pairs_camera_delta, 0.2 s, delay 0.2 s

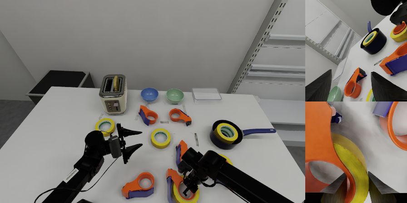R 181 379 679, -8 67 74, 73 -46 50, 27. L -57 162 637, 95 -19 25, 17 98 10, 50. Camera 802, 2 -70 -72

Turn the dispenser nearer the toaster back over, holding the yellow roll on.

R: position x=-6 y=+9 z=+8 rotation rx=-0.1 ry=-0.3 rz=+2.4 grip=-27 | L: position x=-3 y=+2 z=+8 rotation rx=-2.7 ry=-2.3 rz=-1.1 grip=-1
